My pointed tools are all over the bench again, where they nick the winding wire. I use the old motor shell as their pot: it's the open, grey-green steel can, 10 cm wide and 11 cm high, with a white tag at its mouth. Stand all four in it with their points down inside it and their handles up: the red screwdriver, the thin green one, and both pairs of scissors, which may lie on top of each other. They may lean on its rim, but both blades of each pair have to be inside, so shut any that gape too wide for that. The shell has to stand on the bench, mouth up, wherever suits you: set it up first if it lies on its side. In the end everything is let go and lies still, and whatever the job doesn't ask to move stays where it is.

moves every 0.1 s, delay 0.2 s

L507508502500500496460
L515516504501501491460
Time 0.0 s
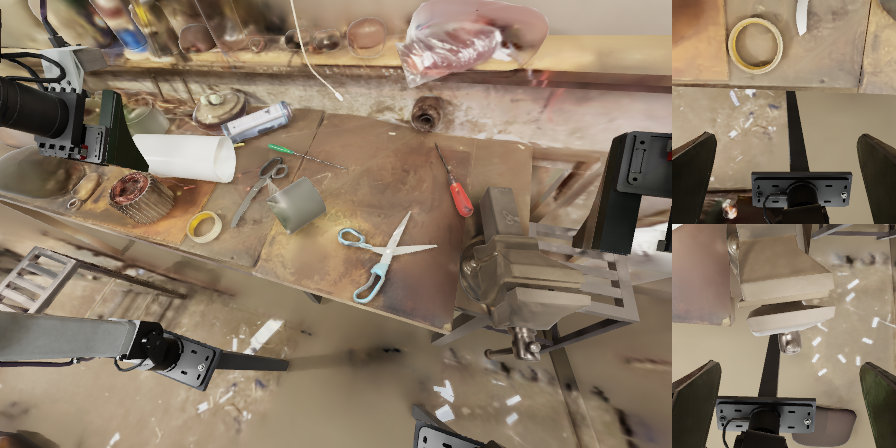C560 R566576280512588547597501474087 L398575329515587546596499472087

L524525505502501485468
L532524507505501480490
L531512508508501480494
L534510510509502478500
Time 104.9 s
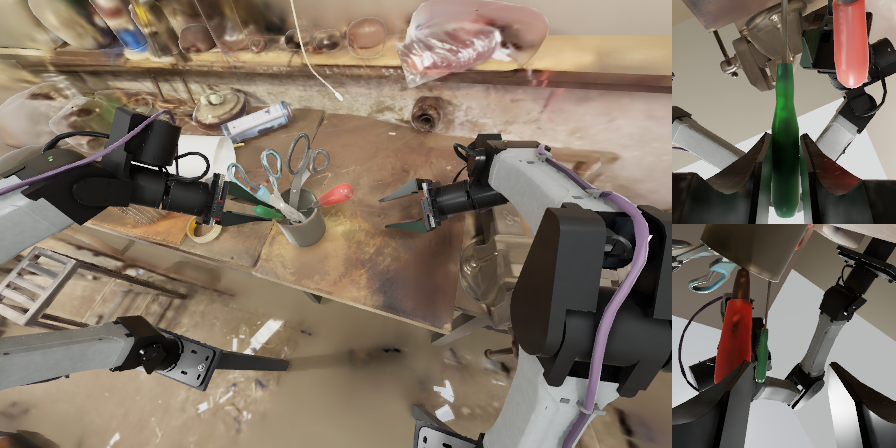C560 R507617320412545512513549414046 L457595310571569511526459587018

L498500506
L498502503
L499503501
L500503499
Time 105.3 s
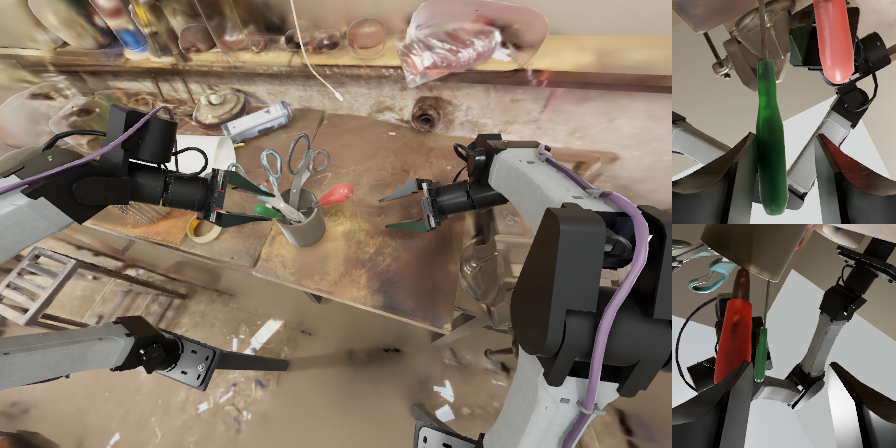C560 R507617320412545512513549414046 L457594313572567515525454585035

L492495497
L485487495
L472475488498499501500
L463462479
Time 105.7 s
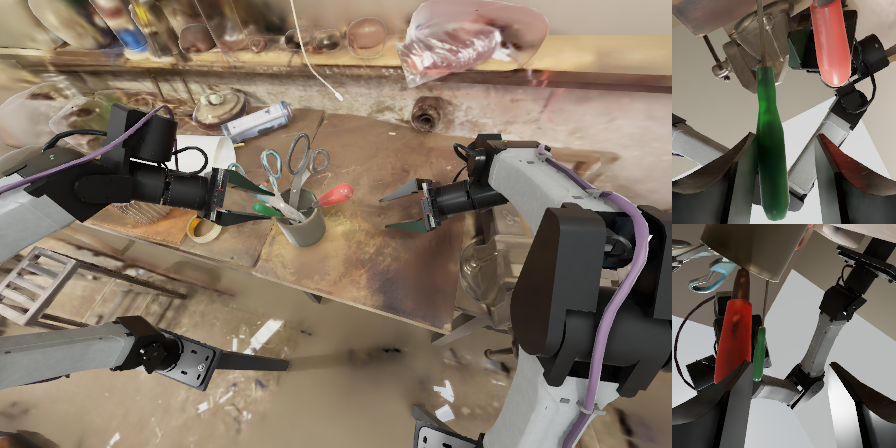C560 R507617320412545512513549414046 L455594314572568515524455586035

L465460464498497500500
L472469453497496500500
L480483449494496501500
L484494457492495502500
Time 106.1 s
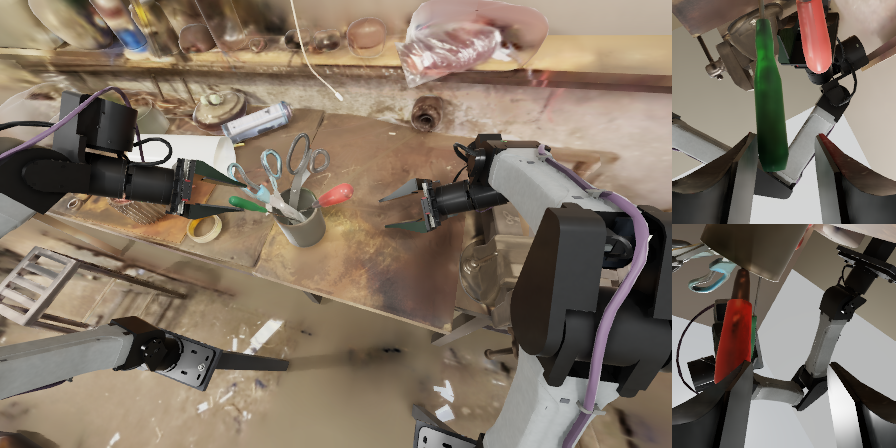C560 R507617320412545512513549414046 L446586312571568520520453586035

L489504469490495503500
L491508474490494504500
L492508477492494504500
L491507477493494503500
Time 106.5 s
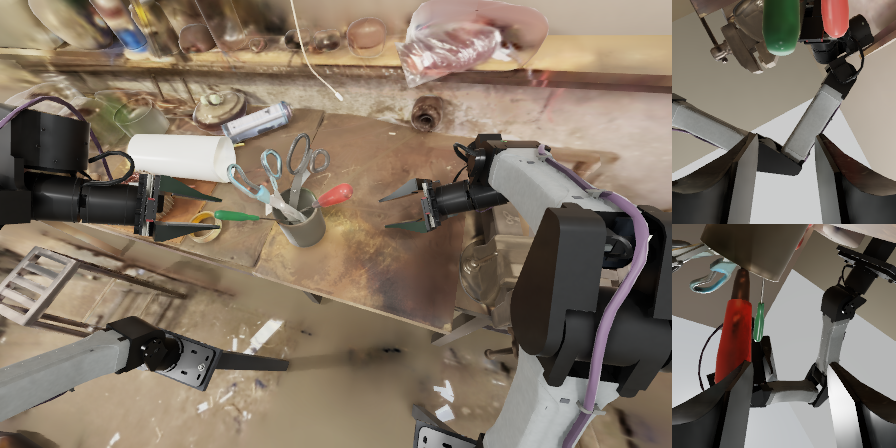C560 R507617320412545512513549414046 L442581302571567522517453587035

L491506479494494503500
L492505481494495503500
L493506482494495503500
L492506483494495503500
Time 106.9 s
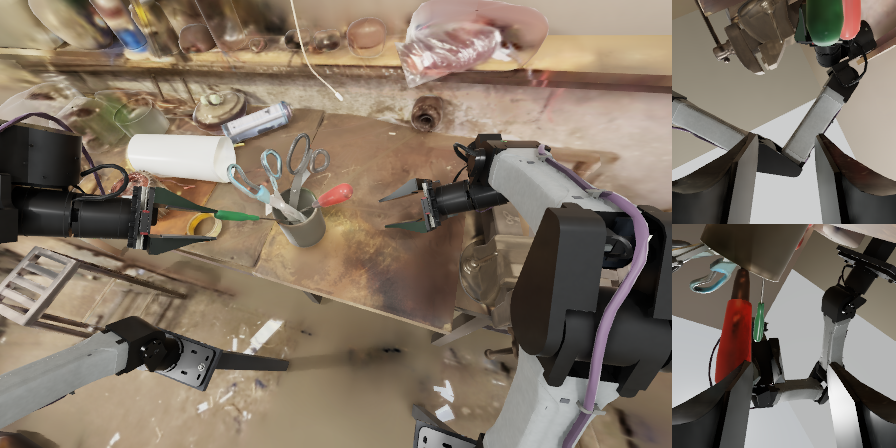C560 R507617320412545512513549414046 L441582298570568523514456589035

L492507483495495503500
L493505486495496503500
L494505489496497503500
L494505491496497503500
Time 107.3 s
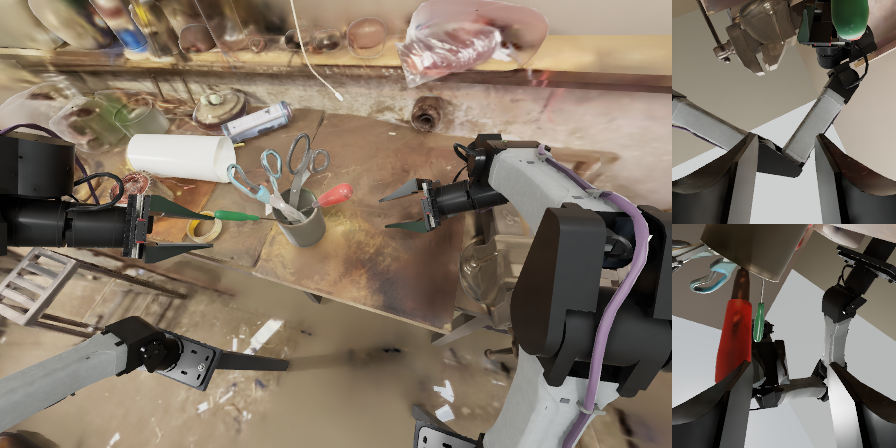C560 R507617320412545512513549414046 L440583295569568524512457589035

L495505491496498503500
L495505491496498502500
L495504491496498502500
L496503492497498502500
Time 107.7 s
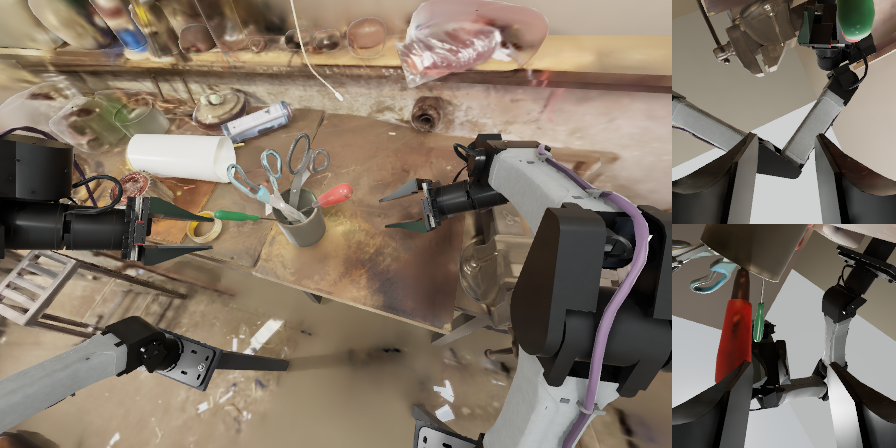C560 R507617320412545512513549414046 L440583295569569524512458590035

L497502495
L498502498
hold
hold
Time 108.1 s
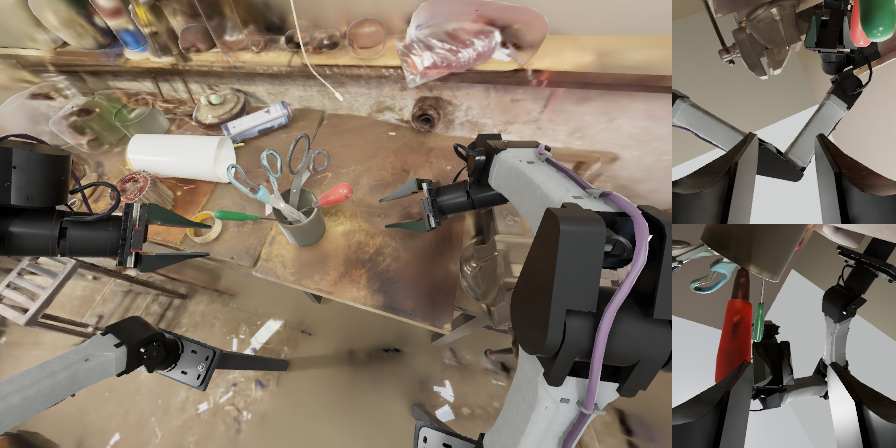C560 R507617320412545512513549414046 L439584293567571523511461591035

hold
hold
hold
hold
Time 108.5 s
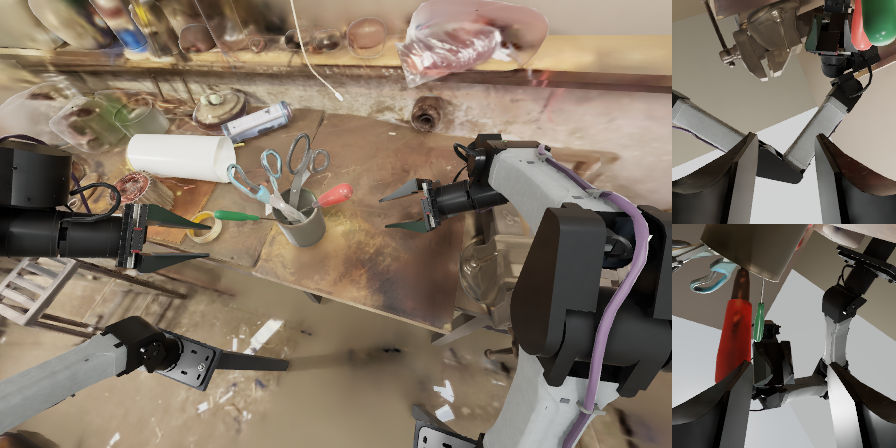C560 R507617320412545512513549414046 L439584293567571523511461591035

hold
hold
hold
hold
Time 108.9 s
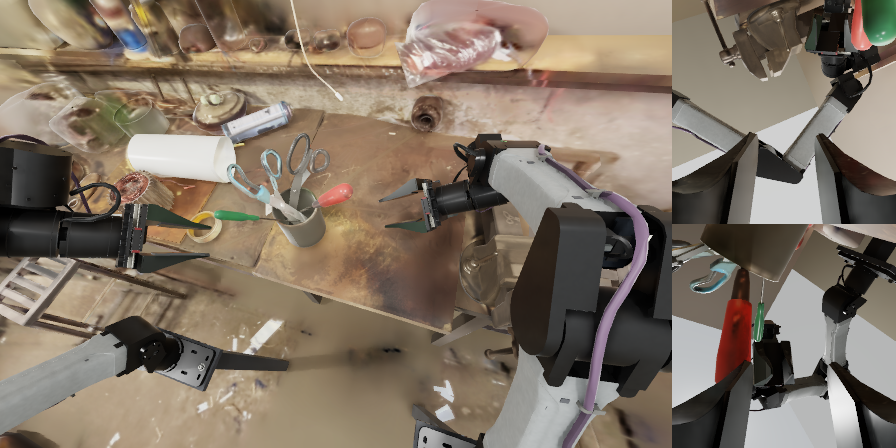C560 R507617320412545512513549414046 L439584293567571523511461591035

hold
hold
hold
hold
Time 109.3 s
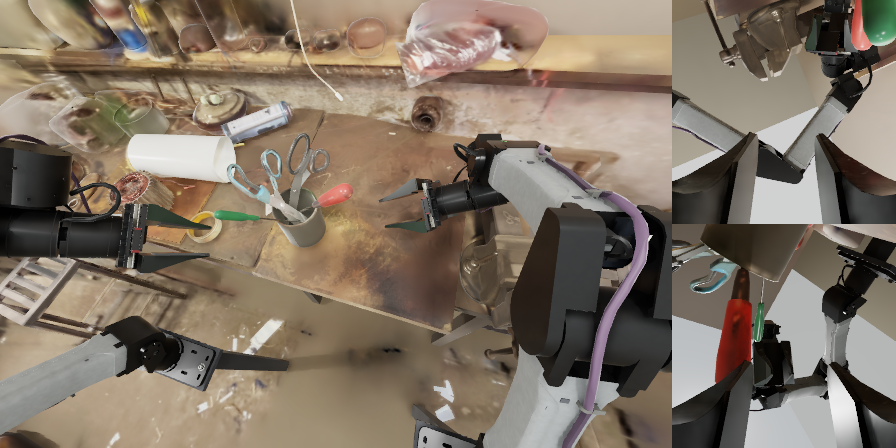C560 R507617320412545512513549414046 L439584293567571523511461591035

done
